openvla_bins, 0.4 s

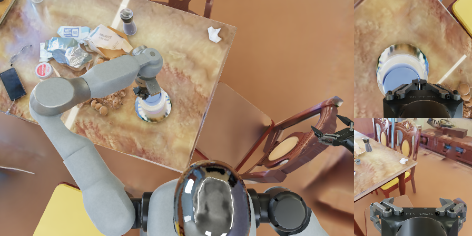R 525 8 1085, -31 -54 78, 92 -38 10, 102. L -140 -82 1304, -12 36 93, -88 39 -26, 4. Camera 1337, 0 -31 -95

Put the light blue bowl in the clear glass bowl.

128 128 128 128 128 128 255 129 134 143 128 128 129 0
